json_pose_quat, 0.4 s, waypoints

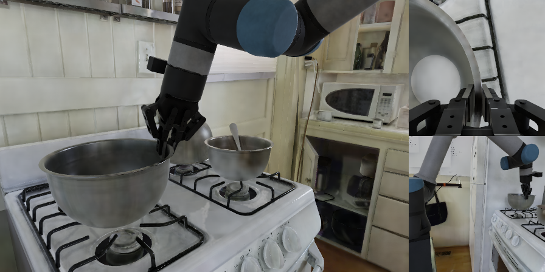R 691 -21 175, 29 8 -95, -46 -86 -21, 8. Camera 392 366 315, 47 -85 -23, -88 -48 0
{"arm": {"position": [0.691, -0.021, 0.175], "rotation": [0.076, -0.956, 0.253, -0.131], "gripper": 0.008}}

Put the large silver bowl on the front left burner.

{"arm": {"position": [0.679, -0.016, 0.176], "rotation": [0.077, -0.955, 0.253, -0.134], "gripper": 0.000}}
